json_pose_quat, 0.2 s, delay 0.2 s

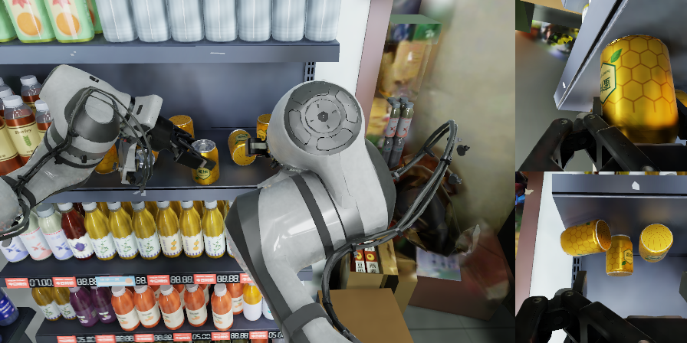R 435 54 146, 79 17 -59, -21 98 -1, 88. L 516 243 57, 41 -65 -64, 85 53 1, 66. Camera -108 2 474, 81 16 -57, 19 -98 0
{"right": {"position": [0.435, 0.054, 0.146], "rotation": [0.452, -0.097, 0.886, 0.046], "gripper": 0.088}, "left": {"position": [0.516, 0.243, 0.057], "rotation": [0.371, 0.442, 0.791, -0.203], "gripper": 0.066}}

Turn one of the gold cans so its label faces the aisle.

{"right": {"position": [0.435, 0.054, 0.147], "rotation": [0.452, -0.097, 0.885, 0.046]}, "left": {"position": [0.515, 0.243, 0.059], "rotation": [0.369, 0.440, 0.792, -0.205], "gripper": 0.026}}
